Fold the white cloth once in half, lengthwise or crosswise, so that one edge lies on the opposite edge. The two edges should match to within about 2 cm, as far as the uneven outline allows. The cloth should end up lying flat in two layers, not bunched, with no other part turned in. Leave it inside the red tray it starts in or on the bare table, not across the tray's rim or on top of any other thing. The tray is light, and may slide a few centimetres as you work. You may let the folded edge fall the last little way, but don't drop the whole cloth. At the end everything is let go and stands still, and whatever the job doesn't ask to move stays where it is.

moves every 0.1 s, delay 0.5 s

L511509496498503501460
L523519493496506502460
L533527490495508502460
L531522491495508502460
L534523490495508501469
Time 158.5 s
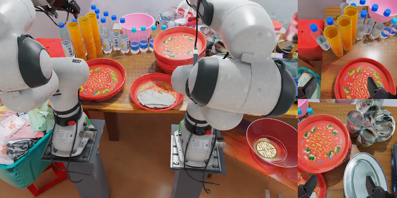C546 R571624494505587550600497495089e548581343 L406626508503588548600501492089e414579357

L536523489495508501479
L540527487494509501490
L533522489495507500500
L534523489495507500500
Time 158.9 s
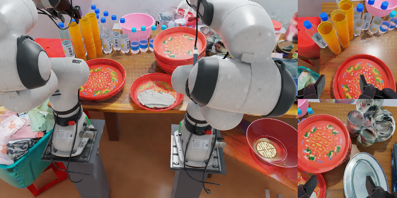C546 R571624494505587550600497495089e548581343 L410631507503589545599503487060e413579357

L536524490494507501500
L540528489494508501500
L534523492495506501500
L535524492495506501500
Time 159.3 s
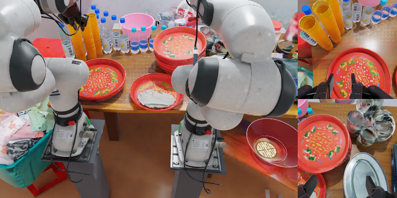C546 R571624494505587550600497495089e548581343 L419638504504592540598505478034e410579357

L536525493495506501500
L541528492495508501500
L534523494496506500500
L535524493495506500500
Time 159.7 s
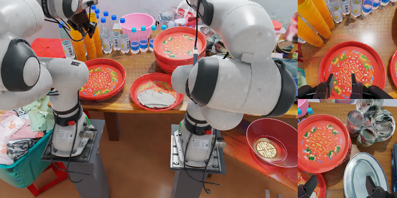C546 R571624494505587550600497495089e548581343 L427645501505594535596506471034e407578359

L537526492495506500500
L541529491494508501500
L535524493495506501500
L536525493495506501500
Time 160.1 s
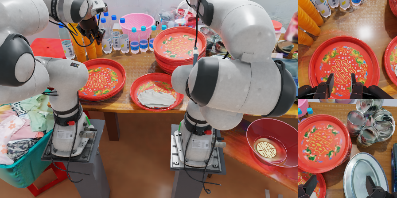C546 R571624494505587550600497495089e548581343 L437653497505596529593507463034e404574363

L538525492495506501500
L542527491494507501500
L536521493495506500500
L538522493494506500500
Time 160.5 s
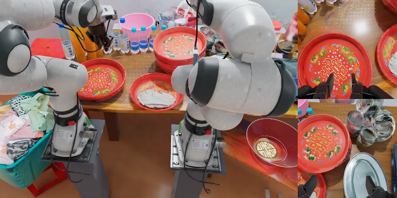C546 R571624494505587550600497495089e548581343 L446660494505597523589506455034e403569369

L540524493494507500500
L544527492493508501500
L538522493494506500500
L540524493494506501500
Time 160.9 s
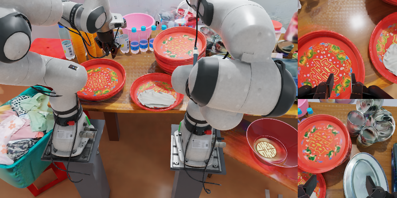C546 R571624494505587550600497495089e548581343 L454668491504598519585506448034e403563377

L542525492494506501500e526485546
L544527491493507501500
L539523492494506500500
L535521494494505500500
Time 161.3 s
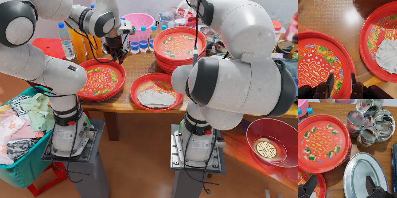C546 R571624494505587550600497495089e548581343 L462675488503599513581505441034e406558387

L531519496495504500500
L528516496496503500500
L525514497497503500500
L521511499498502500500
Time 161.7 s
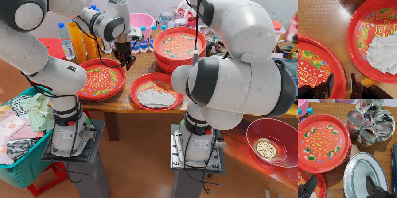C546 R571624494505587550600497495089e548581343 L471682485501600508576504435034e412554398

L518509500498502500500
L516507501
L514506501499502501500
L513506501
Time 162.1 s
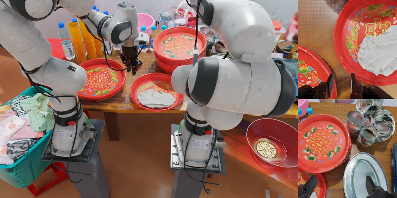C546 R571624494505587550600497495089e548581343 L478688483500600503572502431034e417552407

L513505501
L511504502
L509502503
L506501504
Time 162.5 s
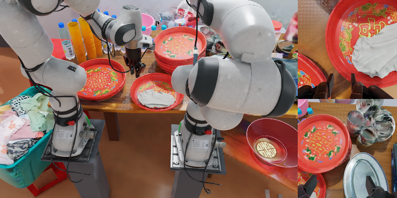C546 R571624494505587550600497495089e548581343 L482691482501600500571499429034e419552412

L505500504
L504499504
L504499504
L504499503
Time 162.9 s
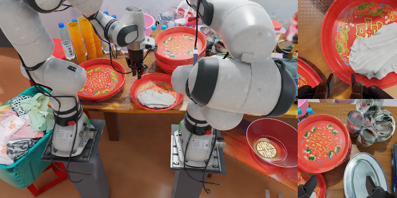C546 R571624494505587550600497495089e548581343 L484692481500600499570499428034e421552416

L502500503
L501500502
hold
hold
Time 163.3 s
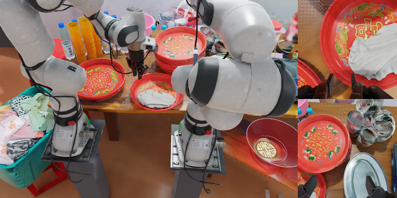C546 R571624494505587550600497495089e548581343 L485693481500600499570499428034e421552417

hold
hold
hold
L502514498500501500500
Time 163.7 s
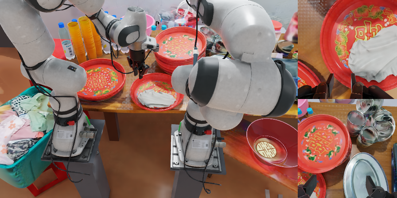C546 R571624494505587550600497495089e548581343 L486693482500600500570500428034e422552417

L505529496
L506536494
L506544492498501500500
L505545493
L504542494
L504534495
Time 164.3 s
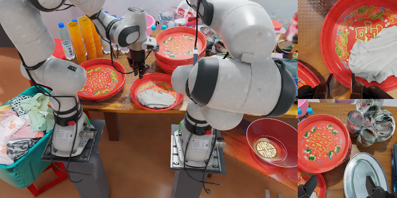C546 R571624494505587550600497495089e548581343 L487694482500600501569501428034e423552419

L503528496
L502522499
L501519502
L500516502
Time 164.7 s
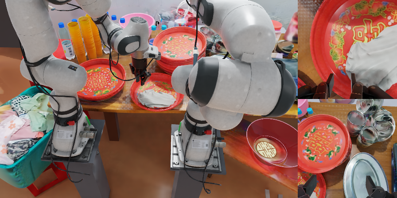C546 R571624494505587550600497495089e548581343 L488705481499600501568501427034e427553430

L500514501
L500511500
L501510499
L500510499
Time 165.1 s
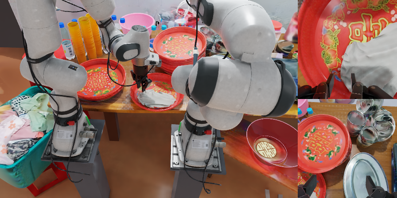C546 R571624494505587550600497495089e548581343 L489713479500600500568500427034e430556440

L500510500
L500508500
L499506500
L499504500
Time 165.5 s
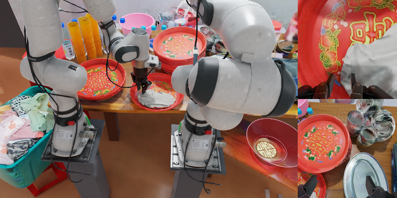C546 R571624494505587550600497495089e548581343 L489717480500600499569499427034e431558445

L499504499
L498504499
L498504499
L498503499
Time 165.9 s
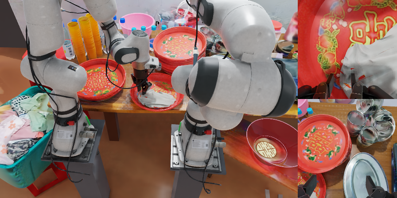C546 R571624494505587550600497495089e548581343 L490719480500600499569499427034e432559447

L498503499
L498503499
L498503499
L498502499
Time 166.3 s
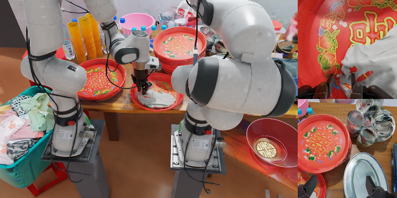C546 R571624494505587550600497495089e548581343 L490719480500600499569499427034e433559448

L498502499
L498502499
L498503499
L498503499
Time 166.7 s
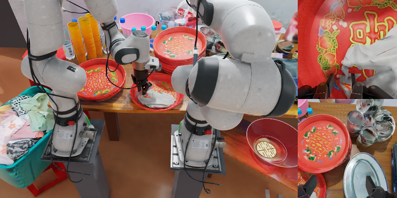C546 R571624494505587550600497495089e548581343 L490719480500600500569500427034e433559447

L498503499499501500465
L498503499499501500465
L498504498499501501469
L496504498499500501480
L497504496499500501489
L497504496499500501489
L497504496499500501489
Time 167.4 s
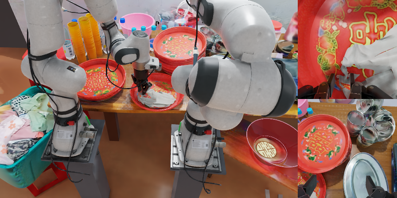C546 R571624494505587550600497495089e548581343 L490719480500600500568500427026e433559447

L497504496
L497504496
L497504496
L497504496
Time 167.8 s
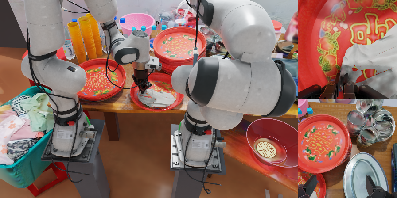C546 R571624494505587550600497495089e548581343 L490719481500600500568500427011e433560448

L498498495496500494490
L498492495494500488490
L498485495492501483490
L494479499493501481490
L492466503497502486490
L491455504500502492490
L489462504502503497490e522482407
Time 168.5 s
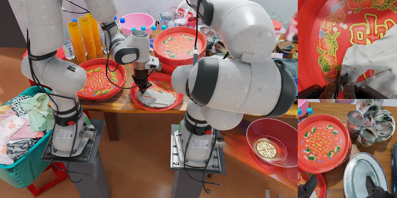C546 R571624494505587550600497495089e548581343 L491719480503600499569497427010e432559448

L485474499503504502490e530485413
L484485497504504505490e531491428
L484494499504504506490
L485498500502503505490
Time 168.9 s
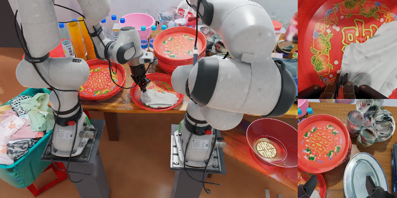C546 R571624494505587550600497495089e548581343 L493715478519598490568480430010e425558449

L487501499500502503490
L488501498500502502490
L489501498
L490501499
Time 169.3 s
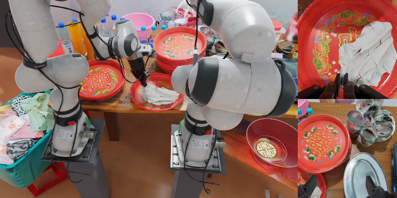C546 R571624494505587550600497495089e548581343 L494706479525596491567476429010e427554434

L492501500
L495500500
L498500500
hold
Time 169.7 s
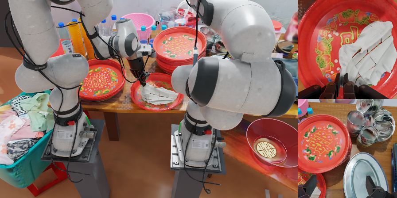C546 R571624494505587550600497495089e548581343 L493705480523597491566478429010e429554430

hold
hold
hold
hold
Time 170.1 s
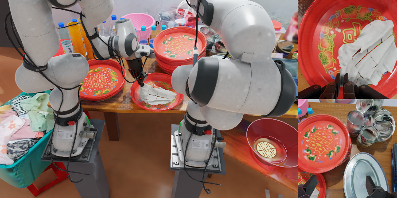C546 R571624494505587550600497495089e548581343 L490706479521597492566480427010e430554426

L502500499
L502500499
L502500499
L502500499
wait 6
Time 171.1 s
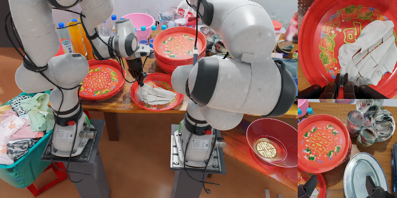C546 R571624494505587550600497495089e548581343 L490706479521597492566480427010e431554425

L501500502
L499505499502500506490
L497511497505500512490
L497516494507499517490
L498520491508498519490e481507555
L499528485507497514490e485512562
L501536481505497509490e492516565
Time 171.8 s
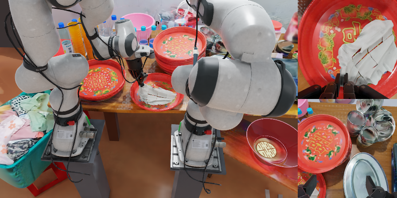C546 R571624494505587550600497495089e548581343 L490706479520597491566480427010e430554426

L504535486504497505490e498518559
L507531491502497502490e502518552
L513522502
L518512513
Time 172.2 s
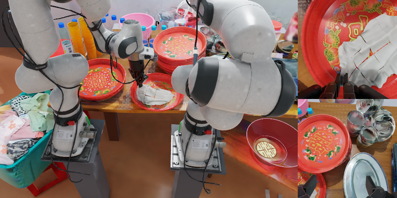C546 R571624494505587550600497495089e548581343 L487708480506600495566493425010e427554434

L516506513500499498524
L512504507501499499524
L508503500501500500523
L506501497501500501514
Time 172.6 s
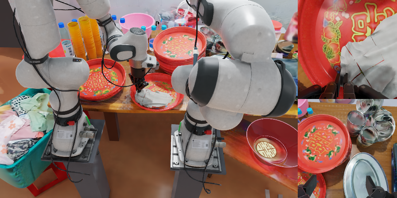C546 R571624494505587550600497495089e548581343 L486716478498600499567501426010e425557447

L505500496
L504499496
L504490497
L502482498
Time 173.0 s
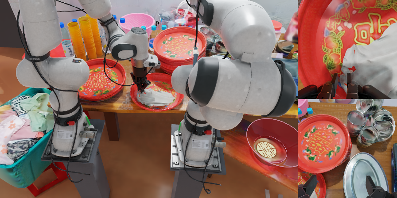C546 R571624494505587550600497495089e548581343 L489718482500600498568498427025e425560454

L500460498
L495441499
L487428501504501502500e528477342
L479421501506502504500e527487327
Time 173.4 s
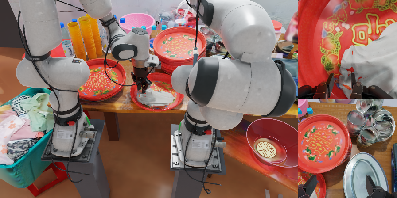C546 R571624494505587550600497495089e548581343 L490718481500600498568498426034e425560454

L479435500507502504500e523494350
L485448500509503502500e515501381
L490464503509503501500
L488482504507502501500
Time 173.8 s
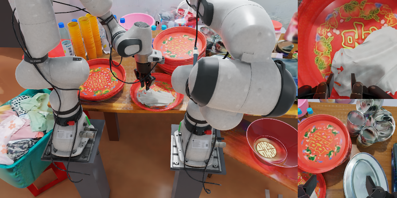C546 R571624494505587550600497495089e548581343 L495711479503600494569494428034e424558449

L486495503
L487501502
L490502501
L493501501
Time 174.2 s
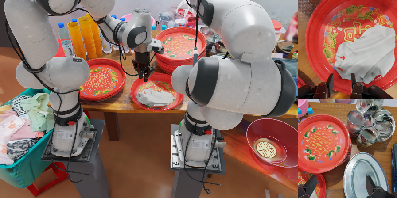C546 R571624494505587550600497495089e548581343 L493694479501600495569496427034e430553416

L496500501
hold
hold
hold
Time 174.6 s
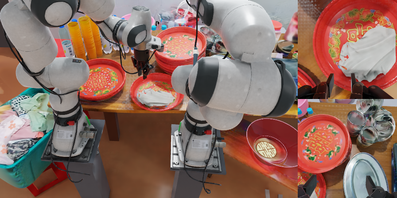C546 R571624494505587550600497495089e548581343 L491691479500600499568500426034e430554406

hold
hold
L501501498
L501501498
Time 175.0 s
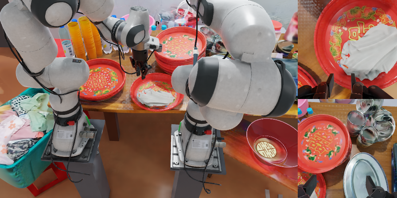C546 R571624494505587550600497495089e548581343 L489691480500600499568499427034e430554406

L501501498
hold
hold
hold
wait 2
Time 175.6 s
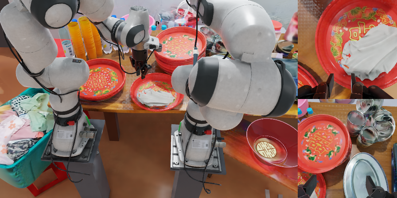C546 R571624494505587550600497495089e548581343 L489691480500600500568500427034e430554405

L499515502500498500500
L498530503
L498538504500496500500
L499546505499495499500
L503547505498495498500
L509544503496495495500
L516536500495496492500e464511611
L519533497494496491500e471516596
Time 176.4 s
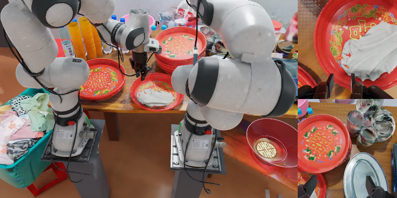C546 R571624494505587550600497495089e548581343 L488695479499600501568502426034e431554408

L518531495494496492500
L517526495495496494500
L515521497498497496500
L514516499499498497500
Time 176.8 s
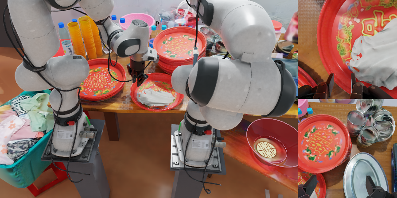C546 R571624494505587550600497495089e548581343 L483706482493600505569508428034e429554427

L512513501500498497500
L511512502500499497500
L510512503500499497500
L509513502
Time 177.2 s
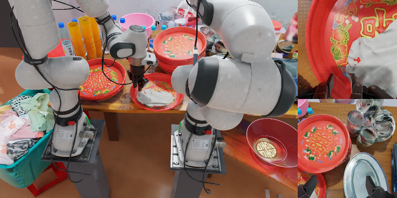C546 R571624494505587550600497495089e548581343 L485714481497600500571502429034e424557447

L509511502500498497500
L509509501500498497500
L509507501
L509505501
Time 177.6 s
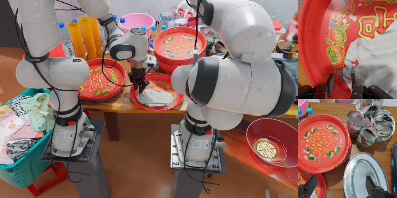C546 R571624494505587550600497495089e548581343 L485717480498600499571501430034e424559452

L509505501
L508505501
L507505500
L505504499
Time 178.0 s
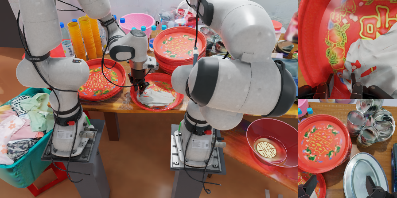C546 R571624494505587550600497495089e548581343 L486719480498600500571501430034e425560454

L503504498
L503504498
L502504498
L502504498
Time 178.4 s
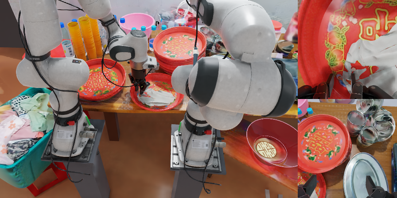C546 R571624494505587550600497495089e548581343 L487719481499600501572501430034e425561455

L502504498
L502504497
L502504497
L502504497
L502504497
L502504497
L502504497498500500466
L502504497498500500466
L501504498498500500469
L497504499498500501480
L495505498498500501489
